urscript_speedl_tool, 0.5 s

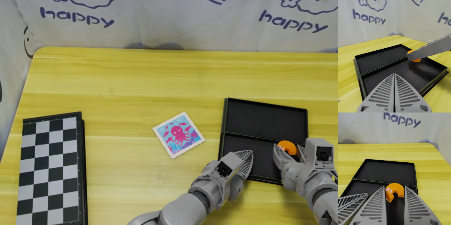R 307 803 360, 2 68 74, 100 0 -4, 49. L 214 843 362, 61 46 65, 72 0 -69, 0. Camera 861, 0 86 51, 100 0 0

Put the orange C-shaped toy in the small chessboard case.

speedl(in_tool([-0.053, 0.005, -0.002, 0.00, 0.01, 0.00]), a=5) # right
rq_move(161) # right
speedl(in_tool([0.000, -0.001, 0.000, 0.00, 0.00, 0.00]), a=5) # left
rq_move(255) # left
